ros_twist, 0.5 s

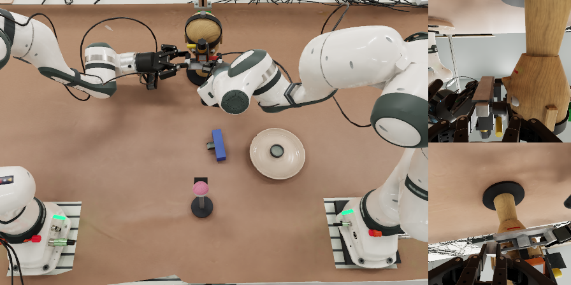R 496 -57 197, 80 8 -59, 4 98 18, 19. L 528 61 186, -5 -98 18, 100 -4 2, 49. Camera -202 -9 1072, 42 -2 -91, -3 -100 1

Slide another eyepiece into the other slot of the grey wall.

right_twist: {linear: {x: -0.001, y: 0.000, z: -0.004}, angular: {x: -0.11, y: 0.02, z: 0.01}}
right_gripper: {position: 0.000}
left_twist: {linear: {x: -0.001, y: 0.002, z: -0.002}, angular: {x: 0.11, y: 0.00, z: 0.00}}
left_gripper: {position: 0.008}
